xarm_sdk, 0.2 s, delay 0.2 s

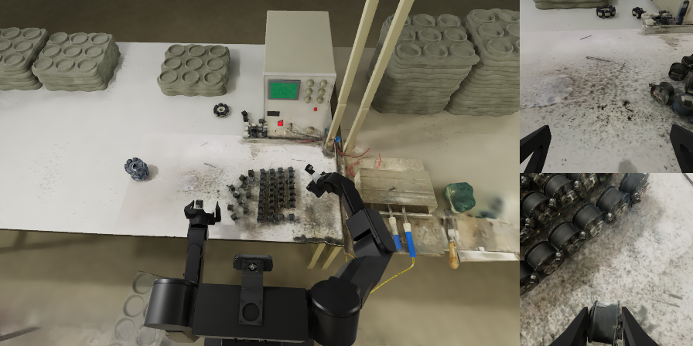R 570 -221 52, 33 44 -84, 78 -63 -2, 26. L 453 233 93, 95 1 -32, 0 -100 -2, 99. Camera -95 -35 1268, 51 3 -86, 3 -100 -1
right.set_servo_cartesian([570.0, -221.1, 52.1, -178.6, -33.0, 50.5])
right.set_gripper_position(222)
left.set_servo_cartesian([453.1, 233.0, 92.7, -176.0, -71.0, -3.9])
left.set_gripper_position(841)

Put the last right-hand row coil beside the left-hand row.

right.set_servo_cartesian([573.5, -227.5, 78.9, -179.8, -34.8, 50.8])
right.set_gripper_position(104)
